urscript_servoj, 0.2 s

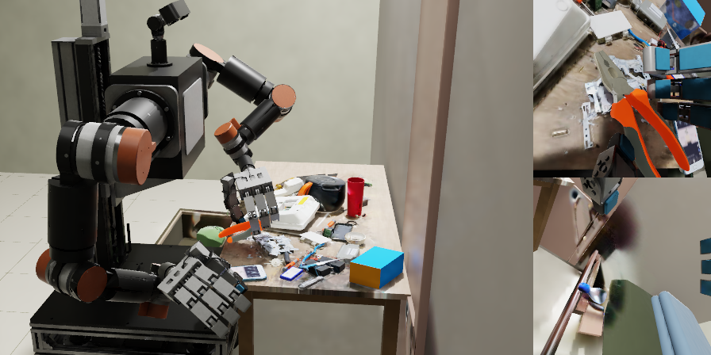R joints 85 -85 30 68 -97 -128 -31, 278 -479 112, 75 1 -66, -2 100 -1, 141, tips -101 -35 149, -163 -200 128, -135 -219 124, -106 -237 123. L joints -148 -92 -129 -102 -119 -63 69, 246 12 74, 17 3 -98, 72 -69 11, 28, tips -102 61 138, -106 126 140, -65 118 126, -31 116 104. Camera 477 -1714 864, -10 93 -34, 99 10 0
servoj([1.4829, -1.4841, 0.5204, 1.1861, -1.6926, -2.2296, -0.5456]) # right
rq_move(2) # right
set_thumb([-0.101, -0.035, 0.149]) # right
set_index([-0.163, -0.200, 0.128]) # right
set_middle([-0.135, -0.219, 0.124]) # right
set_ring([-0.106, -0.237, 0.123]) # right
servoj([-2.5804, -1.6026, -2.2564, -1.7764, -2.0685, -1.1010, 1.2064]) # left
rq_move(205) # left
set_thumb([-0.102, 0.061, 0.138]) # left
set_index([-0.106, 0.126, 0.140]) # left
set_middle([-0.065, 0.118, 0.126]) # left
set_ring([-0.031, 0.116, 0.104]) # left

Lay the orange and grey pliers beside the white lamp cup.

set_index([-0.163, -0.199, 0.128]) # right
set_middle([-0.135, -0.220, 0.124]) # right
set_ring([-0.105, -0.237, 0.123]) # right
servoj([-2.5970, -1.6059, -2.2782, -1.7704, -2.0990, -1.0991, 1.2062]) # left
rq_move(210) # left
set_thumb([-0.102, 0.060, 0.139]) # left
set_index([-0.106, 0.127, 0.140]) # left
set_ring([-0.031, 0.117, 0.105]) # left
